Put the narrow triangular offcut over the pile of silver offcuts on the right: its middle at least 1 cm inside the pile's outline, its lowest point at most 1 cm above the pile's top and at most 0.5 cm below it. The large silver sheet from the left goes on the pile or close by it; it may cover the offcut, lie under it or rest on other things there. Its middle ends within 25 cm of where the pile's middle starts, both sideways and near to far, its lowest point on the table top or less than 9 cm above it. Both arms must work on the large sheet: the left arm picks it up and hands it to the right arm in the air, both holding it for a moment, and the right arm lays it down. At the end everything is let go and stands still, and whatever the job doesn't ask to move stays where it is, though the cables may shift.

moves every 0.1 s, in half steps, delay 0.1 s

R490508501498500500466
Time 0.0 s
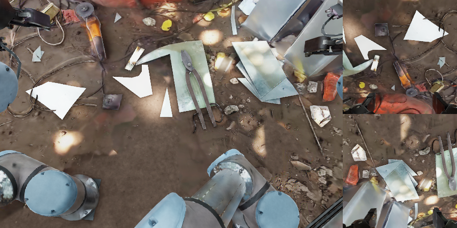C568 R597624340503589546401498510087 L415620358506587549400502509088

R480516502498500500466
R450538506492498501466
R426556508490498501490
R391582513484496499476
R365604515480496500490
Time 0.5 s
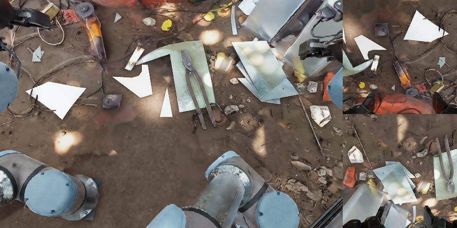C568 R591628341503590544401498510058 L415620358506587549400502509088

R345620517478496500500
R333628518476496500500
R327634518476496500500
R323636516476496500500
R321638517474496500500
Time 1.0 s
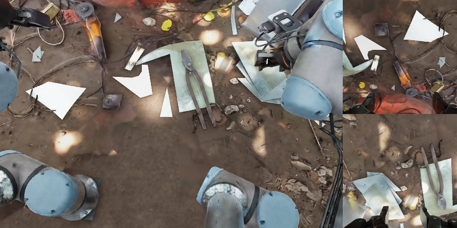C568 R569645343502594533400499508053 L415620358506587549400502509088

R319638517474496500500
R319638517474494500500
R321640517474494500500
R323642514476494500500
R325644514476496500500
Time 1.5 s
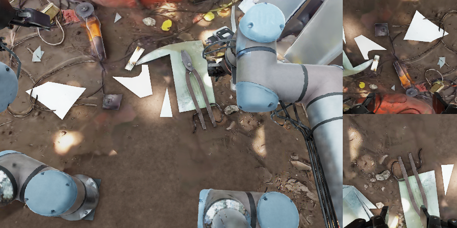C568 R542666346500598520400499506053 L415620358506587549400502509088

R329650514476496500500
R331652514478496500500
R341660515480496500500
R349666514482496499500
R367660513484496499500
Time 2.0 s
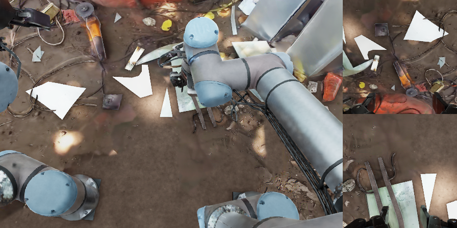C568 R517689349500600508400500503053 L415620358506587549400502509088

R383652512486498499500
R410622507490498501500
R432594505492498501500
R456562504
R474536502
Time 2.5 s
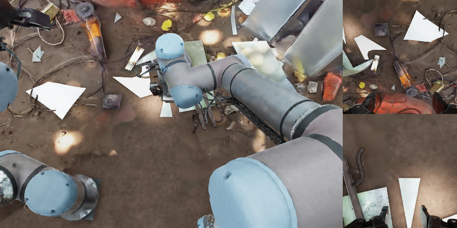C568 R501709350500600501400500502053 L415620358506587549400502509088

R484520503
R492510503
R494504502
hold
hold
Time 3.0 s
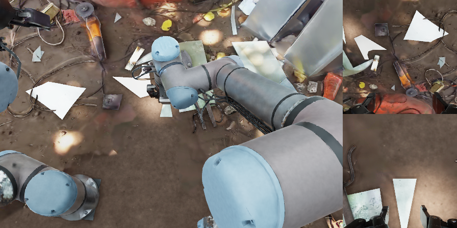C568 R498713350500600500400500502053 L415620358506587549400502509088

hold
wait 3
R502510496
R503520492
R503542488
R503564484
